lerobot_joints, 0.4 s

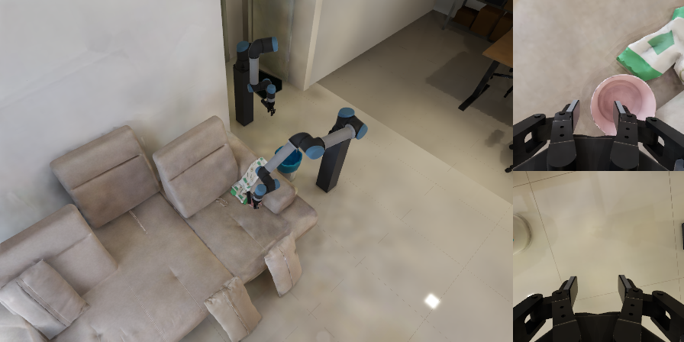R joints -116 -35 123 -178 -90 76, 79 -127 486, 0 0 -100, -20 -98 0, 48. L joints -191 -3 38 -128 -104 23, 850 509 436, -1 -24 -97, -56 -80 21, 40. Camera 1811 1575 2677, -42 -46 -79, -74 67 1
{"right_j1.pos": -115.8, "right_j2.pos": -34.7, "right_j3.pos": 123.0, "right_j4.pos": -178.3, "right_j5.pos": -89.9, "right_j6.pos": 75.7, "right_grip.pos": 57, "left_j1.pos": -191.1, "left_j2.pos": -2.5, "left_j3.pos": 38.5, "left_j4.pos": -128.3, "left_j5.pos": -103.8, "left_j6.pos": 22.8, "left_grip.pos": 47}

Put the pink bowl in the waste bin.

{"right_j1.pos": -115.8, "right_j2.pos": -34.7, "right_j3.pos": 123.0, "right_j4.pos": -178.3, "right_j5.pos": -89.9, "right_j6.pos": 75.7, "right_grip.pos": 57, "left_j1.pos": -191.1, "left_j2.pos": 0.3, "left_j3.pos": 35.5, "left_j4.pos": -128.1, "left_j5.pos": -104.0, "left_j6.pos": 22.8, "left_grip.pos": 47}
